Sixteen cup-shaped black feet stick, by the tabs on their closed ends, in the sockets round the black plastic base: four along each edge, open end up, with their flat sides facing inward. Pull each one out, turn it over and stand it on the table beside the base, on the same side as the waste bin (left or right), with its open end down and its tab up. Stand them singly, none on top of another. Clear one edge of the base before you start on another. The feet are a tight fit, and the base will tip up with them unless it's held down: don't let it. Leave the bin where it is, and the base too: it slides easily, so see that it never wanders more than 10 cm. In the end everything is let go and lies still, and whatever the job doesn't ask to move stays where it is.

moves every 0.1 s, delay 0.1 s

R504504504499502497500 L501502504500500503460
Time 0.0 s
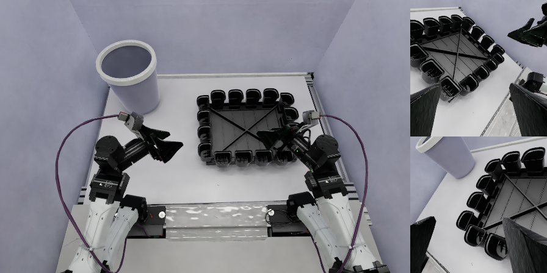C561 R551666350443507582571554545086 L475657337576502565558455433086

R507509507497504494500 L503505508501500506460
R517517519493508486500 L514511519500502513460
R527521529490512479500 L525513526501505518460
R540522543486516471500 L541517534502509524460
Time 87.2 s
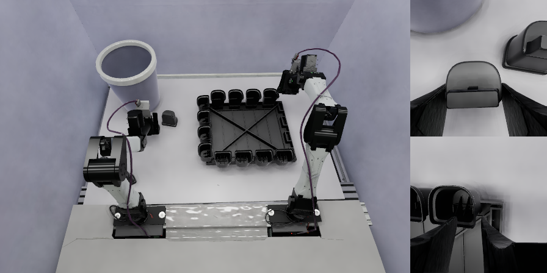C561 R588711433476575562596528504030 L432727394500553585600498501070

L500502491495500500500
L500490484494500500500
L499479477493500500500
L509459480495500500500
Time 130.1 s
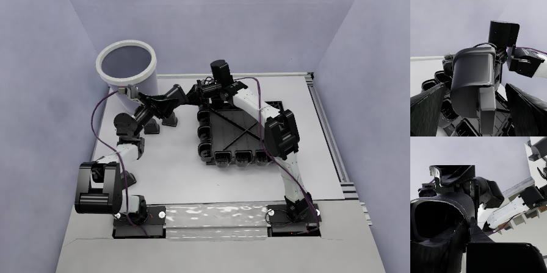C561 R472671383404520481527583451006 L468661383561472574555448435076

R501498500 L500501502499500500460
R500498500 L500501502499500500460
L500501500500501500460
L500501500499501500460
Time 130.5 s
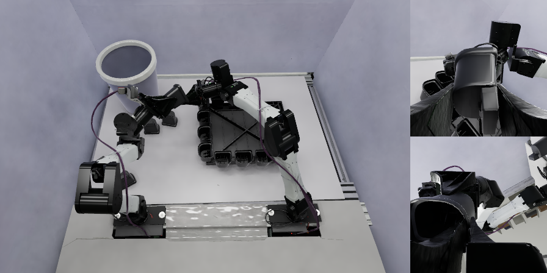C561 R473671383404519481527583452006 L468662384561472574555447435048

L500501500499501500460
R501498501501500500525
R501498501501500500525
R502499501500500499522 L500501497
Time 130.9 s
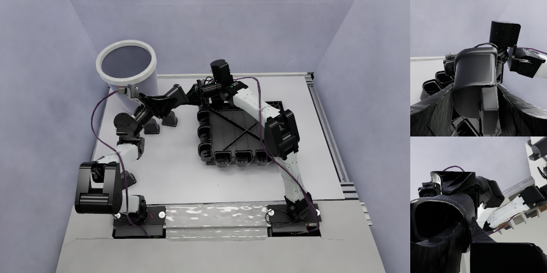C561 R473671383404519481526584452018 L468661384561472574555448435048

R502503499 L498502494499503500490
R507505503 L490502486499504500490
R512506507501499499500 L482502479499505500490
R523509518508503497500 L462506482496500501490
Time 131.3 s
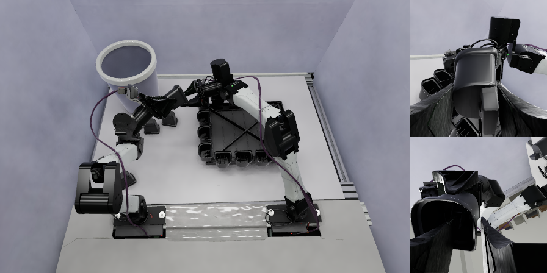C561 R473670383404520481527583451029 L466662383563473573554448434048

R533513529514507495500 L450512485492497502490
R544524536518511491500 L444516494487491504490
R549531537522514488500 L446521500481488504490
R550533532524514485500 L455522501479487505490
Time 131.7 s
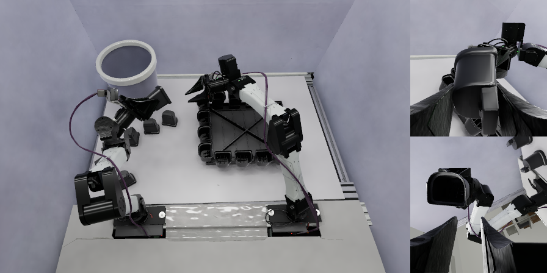C561 R481673391404526491527587459029 L449661380557477579561447441048

R550534525525514482500 L458518503480486507490
R550534523525512479500 L460521502479485509490
R551536523525511477500 L460526501477484510490
R553538525524510474500 L459533500475483512490
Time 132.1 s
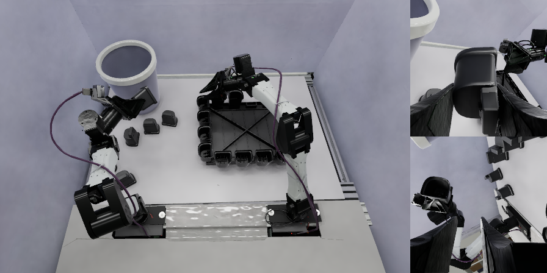C561 R495680401409540513536590474029 L436663381545492589572444459048

R556542524522509472500 L457537498473481513490
R557542524520508469500 L455542495471481515490
R557540523519506468500 L454545491469481516490
R558538522517504466500 L453550488466483517490
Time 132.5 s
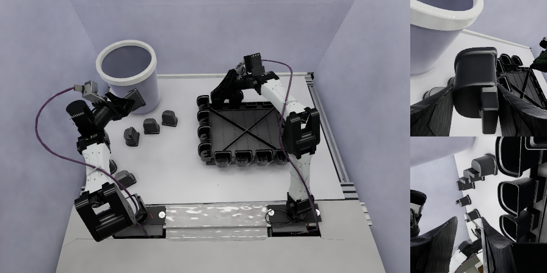C561 R510689410423556532555583489029 L424667382529516594583447483048

R558535522515503465500 L452556486463484517490
R559531524514501464500 L453562482460486517490
R559528527513500463500 L454563477459488518490
R557532530510499463500 L455564473458492517490
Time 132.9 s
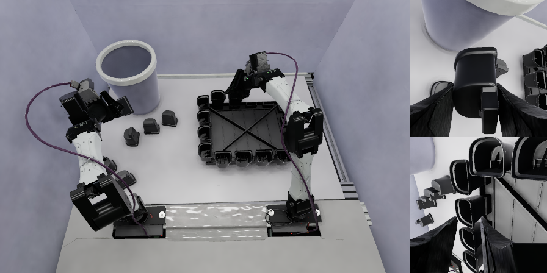C561 R525695416444569545577564498029 L410678381510547588591460511048

R557544530505499463500 L456563471458494516490
R549553529500499469500 L459564469458497514490
R542555526498499475500 L463565467458500512490
R532548518497499483500 L467565465459502510490
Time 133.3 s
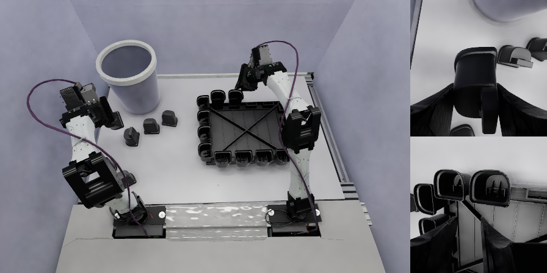C561 R537699427465577554592539504029 L398695377497576565594480528048

R523540511496499489500 L469564464460504508490
R515529506497499494500 L475562469465505505490
R510523504497499496500 L480558476471505503490
R508520503497499497500 L489547481479504501490
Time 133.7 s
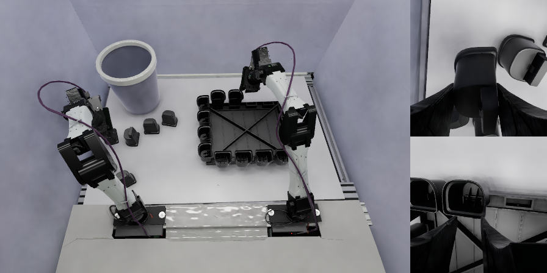C561 R542706430472580553595531504029 L389714372493593535596496529048

R507520503497499497500 L495537484486502501490
R507520503497499497500 L498522486492501500490
R507522502497500497500 L500515487494501500490
R507521501497500498500 L502513487495501499490
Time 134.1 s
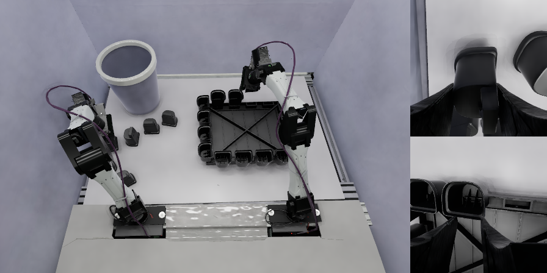C561 R542707430472580553595530505029 L387723370493597525596500527048

R505514500 L504513485494501499490
R502508499 L504513484494501498490
R500505499 L505513484493501498490
R499504499 L505513484493500498490
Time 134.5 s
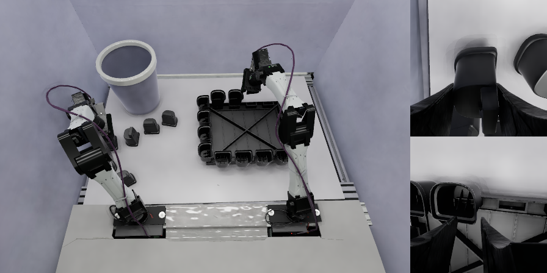C561 R544711431474582551596528504029 L386723371492596526596500526048

L505513484493500498490
R498498501 L505512485494500498490
R498497501 L504509488495500498490
R498496501 L502504493
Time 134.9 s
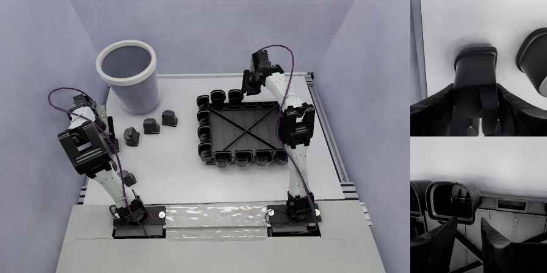C561 R544712430474582550596528504029 L387726369494597523597500526048

R498497500 L500500496
R498497500 L500499498
R499497500 L500499499
R498497499
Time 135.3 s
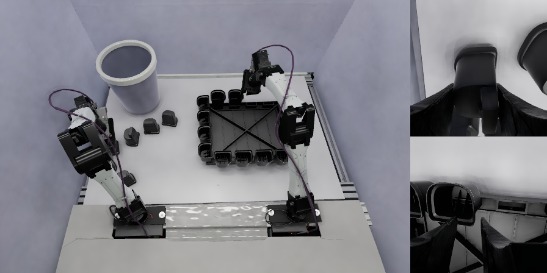C561 R544712431474582551596528504029 L388727367495598520597500526048

R499497499
R499497499 L500498501
R499497499 L500498502
R499497499 L499498502
R499497499 L499498502
R499497500 L499498502
R500498500 L499498502
R500498500 L499499502
R500498500 L499498502
R499498500 L499499502
R499498500 L499498502
R500498500 L499499502
R500498500 L499501502
R500498500 L499505501
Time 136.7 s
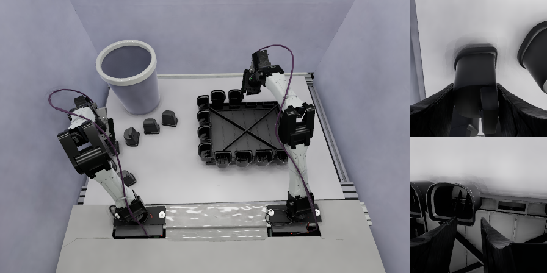C561 R544712431474582551596528504029 L388727367495598520597500526048

R499498500 L500504501501500500519
R500498500 L500503501501500500519
R500498500 L501500499500500500518
R500498500 L502498496499500499500
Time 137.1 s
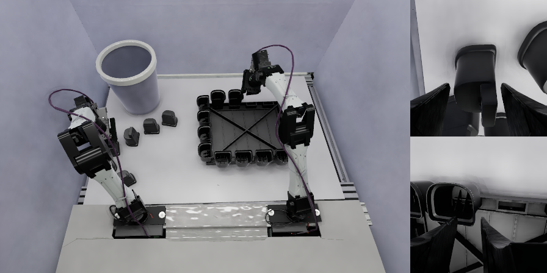C561 R544712431474582551596528504029 L388727367495598519597500526065

R499498500 L503484493498500499500
R500498500 L505471489497500498500
R500498500 L511451485498499499500
L518437480
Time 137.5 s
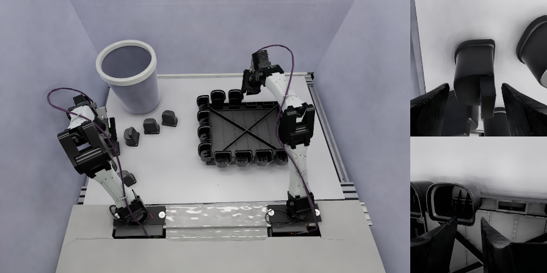C561 R544712431474582551596528504029 L388724366496598517596499526066

R500498500 L536430470500497501500
L551430463501497501500
L567439460500496500460
L575450458498496498460
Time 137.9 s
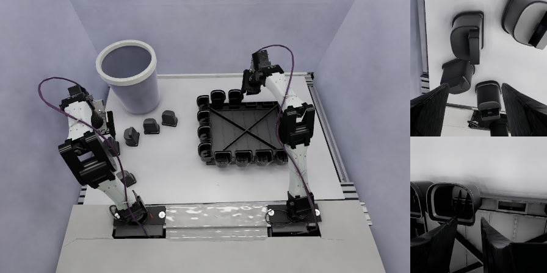C561 R544712431474582551596528504029 L396704360493598520596501527060

L579464459496496498460
L579473461495497498472
L581480468496503499477
L580482475499507501493
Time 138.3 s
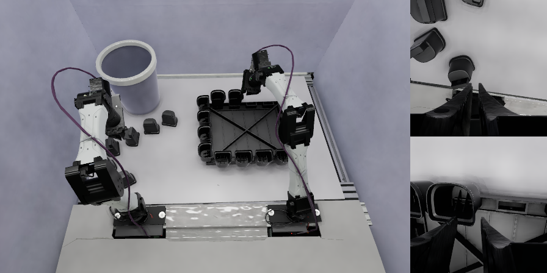C561 R544712431474582551596528504029 L421689353495597523597500523004

L580486485502515502500
R500498500 L579488494505520503500
L579491505509525503500
L579496512510529503500
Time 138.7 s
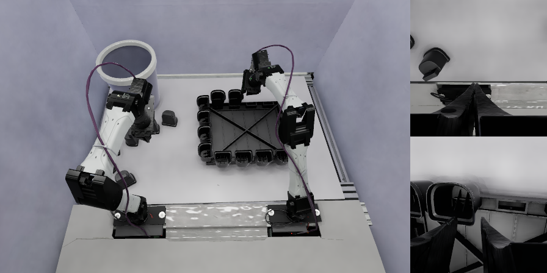C561 R544712430474582551596528504029 L448684349499597525600501499000

L579506522510533504500
L580512530512536504500
L578517538513538504500
L578518542515540503500
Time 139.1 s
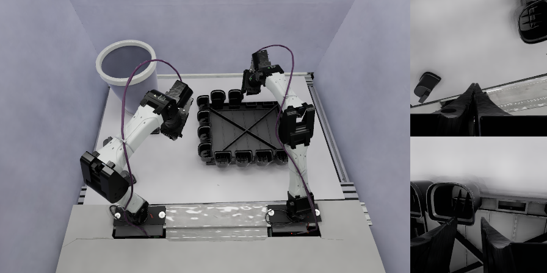C561 R544712430474582551596528504029 L473687353505595529593506463000

L575522547515541502500
L574524549516542502500
L572529551515542501500
L572531552514541500500
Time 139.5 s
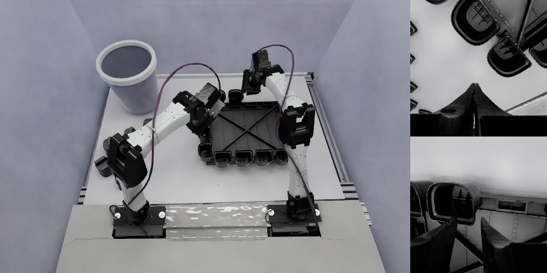C561 R544712430474582551596528504029 L493696365513593533571514432000

L570535553512539499500
L568538553511537499500
L562541551510529498500
L558543549508523497500
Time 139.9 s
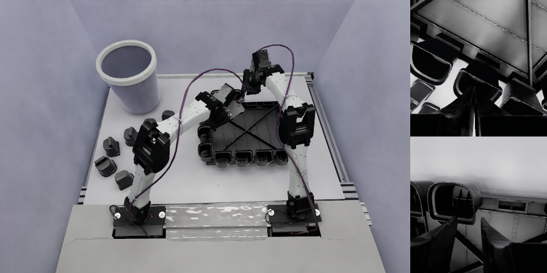C561 R544711430474582551596528504029 L508708379520592534547521414000

L545540536506515496500
L535535526505510496500
L521522512503506496500
L516510507503504496500
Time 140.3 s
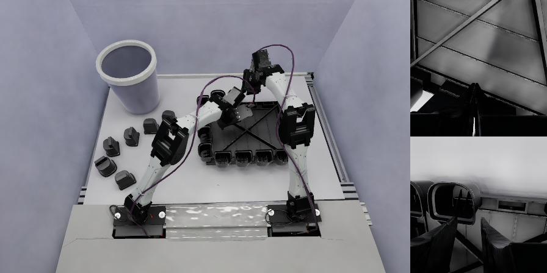C561 R544711430474582551596528504029 L520724391524591533532525409000

L514500506503503495500
L514497504503503495500
L512498503502503495500
L512498502502503496500
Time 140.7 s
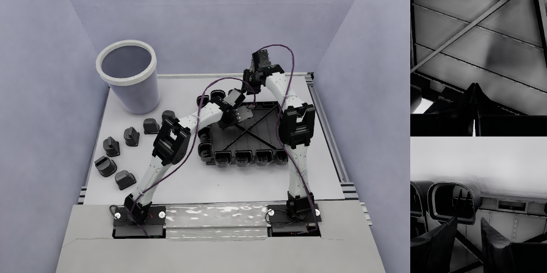C561 R544711430474582551596528504029 L521727393525591534531526408000

L511498502502503496500
L511498501501502496500
L509499501501502496500
L507500500
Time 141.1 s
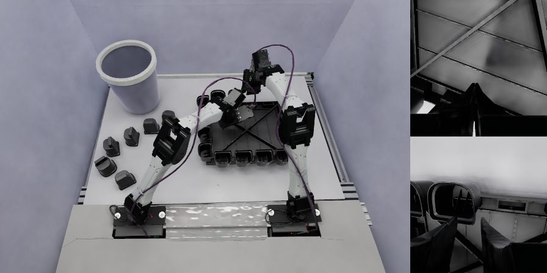C561 R544711430474582551596528504029 L522727393527590535530526408000

L505500499
L502501498
L500502497
L499502497
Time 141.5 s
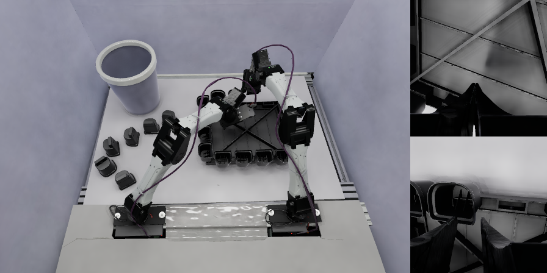C561 R544711430474582551596528504029 L524727394530589535530526408000

L499502498
L498502498
L498502498
L497502498
L497502498
L498502498
hold
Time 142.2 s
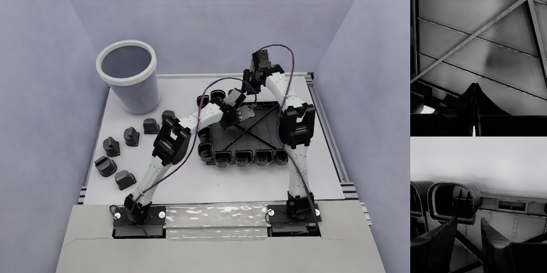C561 R544711430474582551596528504029 L524727394529589535530526408000

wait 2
R499505501 L501507500
R498509502 L503514500
R498514504 L503519500
R498519505 L503522501
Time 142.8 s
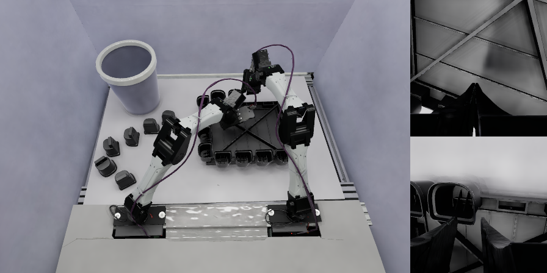C561 R544711431474582551596528504029 L524728393529589534530526408000

R498524505 L501524501500499501500
R497528505 L500524500499499501500
R498530506 L498522498498499502500
R498532506 L496520497497499503500
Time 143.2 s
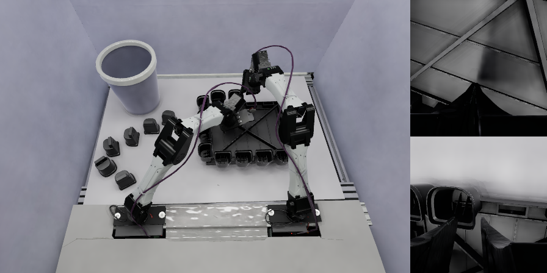C561 R544713432473581553596529505029 L524734392529590534529525408000

R498533505497501499500 L495520495496499503500
R498536503495501499500 L495521493495499504500
R498536501495500499500 L492524491494499505500
R499534501495500499500 L489528488493499506500
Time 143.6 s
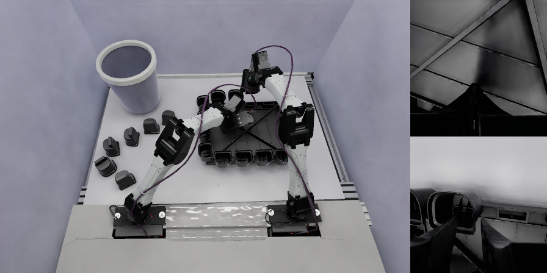C561 R544713433473580554596529506029 L524735392528590533528525407000

R498530501496500499500 L486534485491499507500
R498528500496500499500 L483540481489499509500
R499529500495500499500 L467567461479499516500
R499529499495500499500 L451593441470499523500
